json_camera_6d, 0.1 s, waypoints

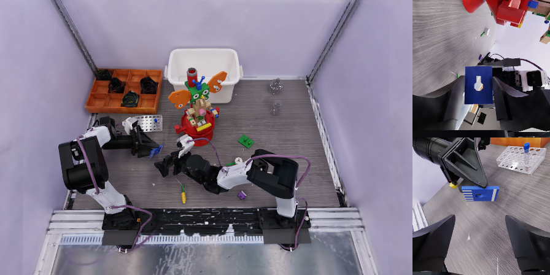R -163 84 928, -78 -46 42, 60 -40 69, 86. L -214 44 958, 88 -1 47, 36 -63 -69, 45. Camera 968, 0 -49 -87
{"right": {"position": [-0.163, 0.084, 0.928], "rotation": [0.152, -0.796, -0.586, 0.603, -0.395, 0.693], "gripper": 0.086}, "left": {"position": [-0.214, 0.044, 0.958], "rotation": [-0.304, -0.780, 0.547, 0.365, -0.626, -0.690], "gripper": 0.045}}

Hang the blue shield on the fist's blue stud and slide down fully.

{"right": {"position": [-0.162, 0.084, 0.928], "rotation": [0.152, -0.796, -0.586, 0.605, -0.394, 0.692], "gripper": 0.086}, "left": {"position": [-0.213, 0.047, 0.957], "rotation": [-0.299, -0.769, 0.565, 0.358, -0.640, -0.680], "gripper": 0.031}}
